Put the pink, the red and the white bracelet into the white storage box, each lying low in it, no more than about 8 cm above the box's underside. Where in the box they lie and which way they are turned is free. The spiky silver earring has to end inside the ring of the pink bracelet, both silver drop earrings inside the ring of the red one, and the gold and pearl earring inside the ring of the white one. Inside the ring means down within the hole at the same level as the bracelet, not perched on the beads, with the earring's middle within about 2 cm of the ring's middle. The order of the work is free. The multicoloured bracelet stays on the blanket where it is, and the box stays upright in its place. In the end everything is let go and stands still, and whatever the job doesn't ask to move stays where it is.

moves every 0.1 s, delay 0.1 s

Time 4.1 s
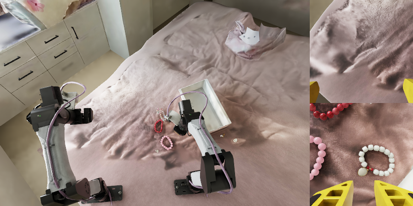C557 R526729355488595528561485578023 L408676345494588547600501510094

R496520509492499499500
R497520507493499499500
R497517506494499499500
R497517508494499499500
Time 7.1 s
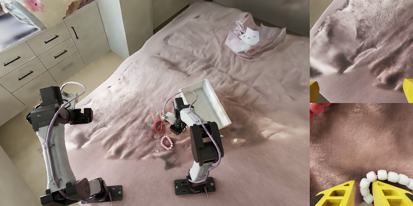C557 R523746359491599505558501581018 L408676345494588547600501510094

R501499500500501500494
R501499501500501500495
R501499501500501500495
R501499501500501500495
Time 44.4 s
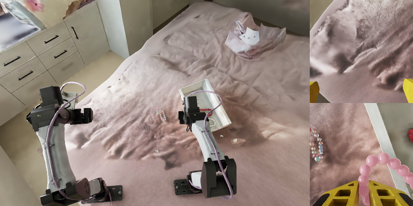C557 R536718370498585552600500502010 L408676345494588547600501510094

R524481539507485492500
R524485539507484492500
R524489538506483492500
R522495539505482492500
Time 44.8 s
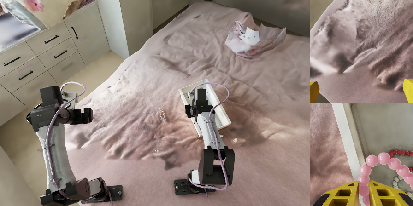C557 R545717378500584554599493511010 L408676345494588547600501510094

R521499540504481492500
R517506539503480493500
R515512538502479493500
R510519534500477493500
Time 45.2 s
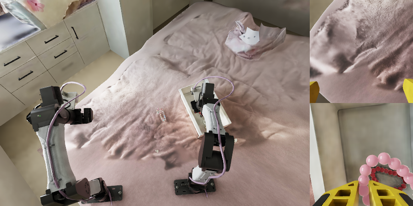C557 R554721389498586552595485528010 L408676345494588547600501510094

R506522531499476493500
R501514524501482495500
R499512520501485496500
R497510518501487497500
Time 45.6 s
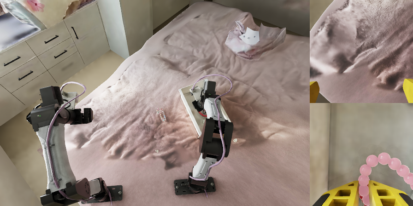C557 R556730394495588546587482545010 L408676345494588547600501510094

R498512520500489498500
R498509516500492499500
R497507514500494500500
R496504512501496501500
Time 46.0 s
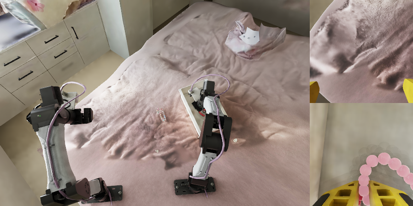C557 R557735396494590544583481552010 L408676345494588547600501510094

R496505513501497502500
R496507512500498502500
R496506512500498502500
R496505512501498502500
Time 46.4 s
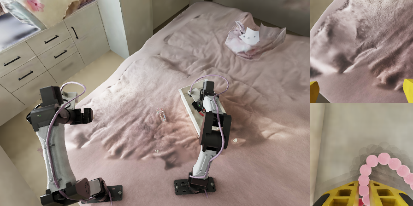C557 R557738398493591541582482554010 L408676345494588547600501510094

R496504512501499502500
R496503512
R496501511501499502500
R497499510502499502500
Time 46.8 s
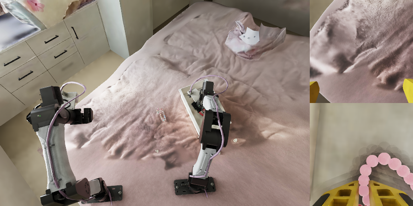C557 R557740398493591540582482554010 L408676345494588547600501510094

R497497510502499502500
R497498509502499502500
R496498509502499502500
R496498509502499502500
R496498508
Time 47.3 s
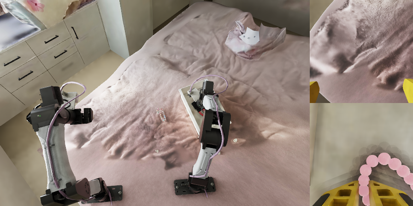C557 R557740399493591541582482554010 L408676345494588547600501510094

R497498505
R497499502
R498500501
hold
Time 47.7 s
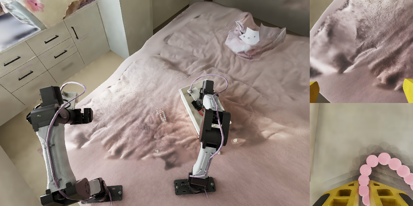C557 R556740400491590542582483554010 L408676345494588547600501510094

hold
hold
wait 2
R499500500500500500514
R499500500500500500512
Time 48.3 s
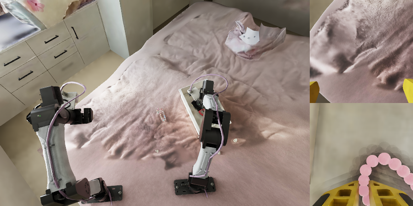C557 R556740401491590542582483554014 L408676345494588547600501510094

R499500500500500500507
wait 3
R501490495501500500500
R502480490503501499500
R503468485505500499500
R504456480506500498500
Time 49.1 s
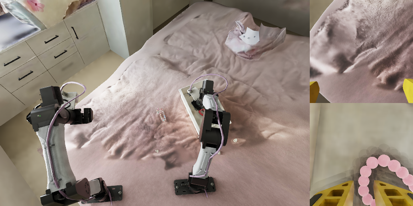C557 R556737400491590543582482554022 L408676345494588547600501510094

R506452475506499498500
R507456471505499498500
R509466463502499498500
R510473458501500498500
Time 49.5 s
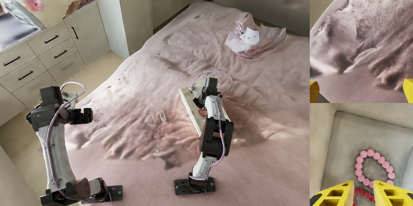C557 R557723397493586551582476553022 L408676345494588547600501510094

R510479453
R511483451498500498500
R511490449497501499500
R511497448495502499500
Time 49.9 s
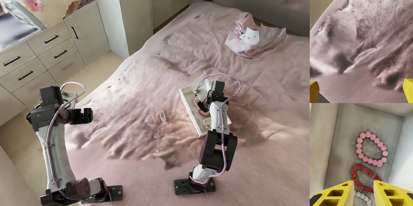C557 R561715384495585553582473550022 L408676345494588547600501510094

R510504447494502500500
R510508448493503501500
R509510447492503501500
R509512447492504502500
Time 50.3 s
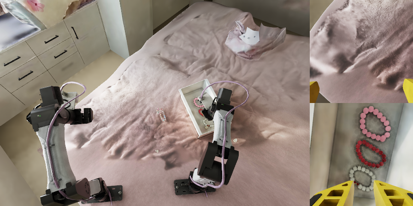C557 R565715372497587550584475548022 L408676345494588547600501510094

R508512447492504502500
R507512447492505503500
R506513448493506503500
R506513448493506503500
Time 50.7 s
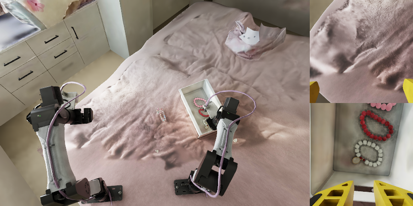C557 R569718359499590544588479543022 L408676345494588547600501510094

R505513448493507504500
R505513449493508504500
R503514449493509505500
R502515449493510506500
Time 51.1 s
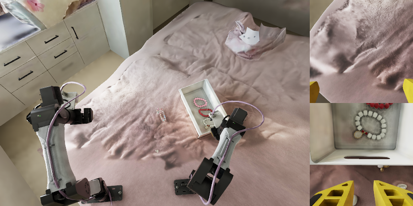C557 R575721343502592539593484532022 L408676345494588547600501510094

R501516450494511505500
R500516452495511505500
R496513464496507504500
R496513470497506504500
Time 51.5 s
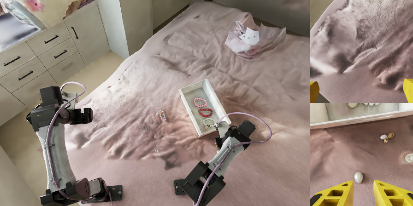C557 R578724332505593535597488520022 L408676345494588547600501510094

R495514474497505504500
R495515473497506504500
R495513476497505503500
R494512481497503504500
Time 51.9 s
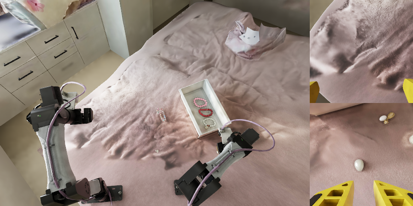C557 R580728325506594533599490511022 L408676345494588547600501510094

R493513485496502506500
R493514487496502507500
R492516488495501508500
R491515487495501508500
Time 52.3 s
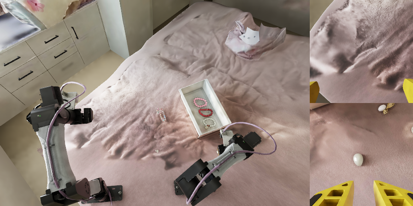C557 R581730323504595530599493508022 L408676345494588547600501510094

R491515488496501508500
R491512488496501507500
R490510490497500505500
R489508491498500504500
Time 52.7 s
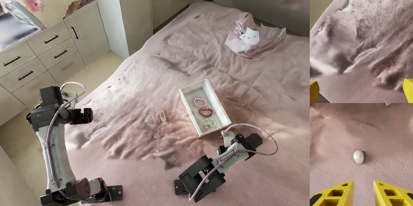C557 R581732322501596528600497507022 L408676345494588547600501510094

R490507491498499504500
R490506492498499504500
R491505492498499503500
R491505493499500503500
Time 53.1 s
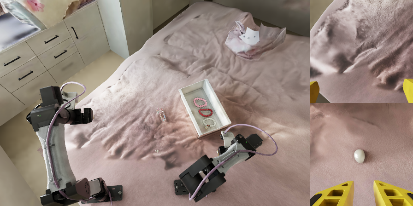C557 R581733321500596528600498507022 L408676345494588547600501510094

R493503495
R496500498
R499498500
hold
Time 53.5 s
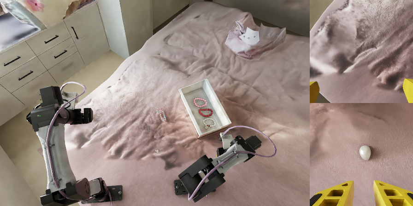C557 R579734320498596527600500507022 L408676345494588547600501510094

hold
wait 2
R502505506503496493509
R502511511506493486509
R503518515507491483505
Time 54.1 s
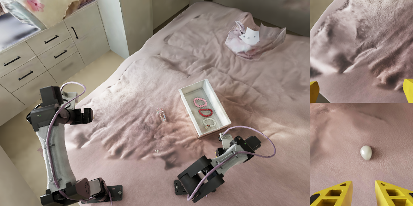C557 R578735320500596529600497509030 L408676345494588547600501510094

R507518519507490482500
R513512517506492485500
R514511514502495492500
R514509512498496497500
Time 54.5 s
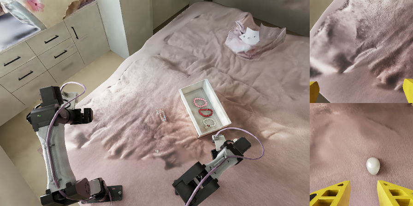C557 R577741323507594535598487517030 L408676345494588547600501510094

R510511510496496501500
R508509509495497501500
R511501509498498498500
R511501508498498498500
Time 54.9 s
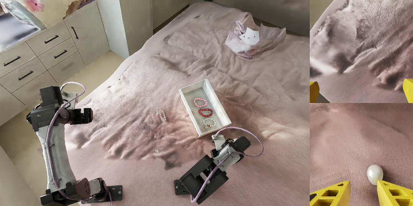C557 R576745325500595530598493520030 L408676345494588547600501510094

R510503507497498499500
R509505507496498501500
R507506506496498501500
R507503505497498499500
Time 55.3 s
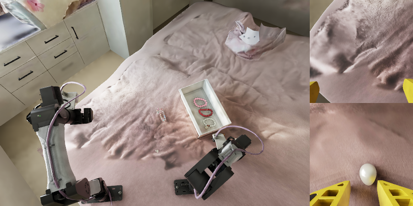C557 R577747325497596528598497521030 L408676345494588547600501510094

R506502504498499498500
R506502504498499497500
R506502503498499497500
R506502503498499497500
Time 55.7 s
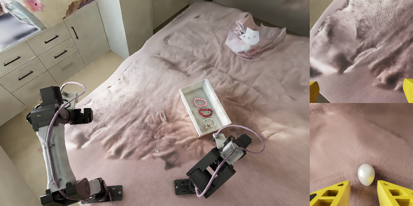C557 R577747326496596528598498522030 L408676345494588547600501510094

R506502502
R506502502
R505502501
R504501500
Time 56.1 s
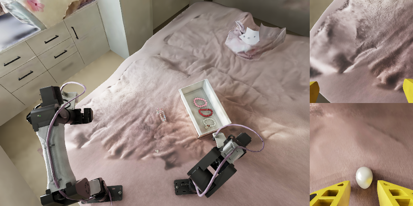C557 R579747327498596527597496523030 L408676345494588547600501510094

R501501498
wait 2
R498503500499499502500
R496505501498498503500
R495507501497498504500
R495507501498498503500
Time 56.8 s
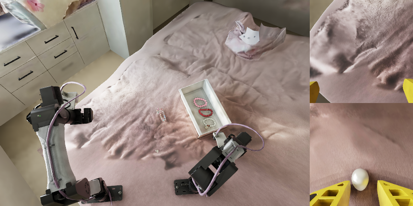C557 R579747327497596526597496524030 L408676345494588547600501510094

R495506499498499503500
R495506498499499503500
R495506498
R495506498
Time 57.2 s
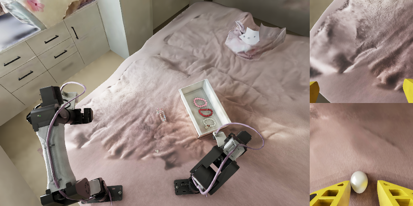C557 R579747328497597525597497524030 L408676345494588547600501510094

R495506497
R495506497
R495506497
R495506497
R495506497
R495506497
R495506497
R495506497
R495506497499500502495
R495506497499500502495
R495506497499500502494
R496506498499499502494
R496506498499499502494
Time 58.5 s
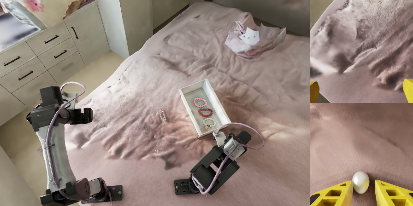C557 R578747328495597525597498525022 L408676345494588547600501510094

R497506498499500501494
R497506498499500501494
R498506497499500501494
R498506497499500501494
